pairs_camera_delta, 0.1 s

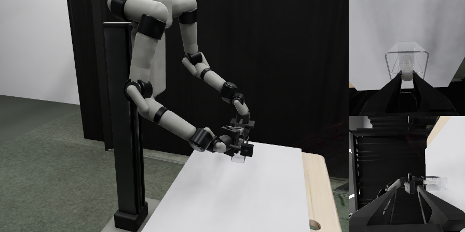R 258 76 1125, 72 -24 66, -1 94 35, 49. L 305 111 1320, -1 94 35, -93 -13 33, 25. Base. Camera 644, 0 -94 -34

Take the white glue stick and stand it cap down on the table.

R: position x=+0 y=+0 z=+0 grip=+1 | L: position x=+0 y=-4 z=-1 rotation rx=+0.0 ry=+0.1 rz=+0.0 grip=-2 | base forward=+0 left=+0 turn_left=+0.0
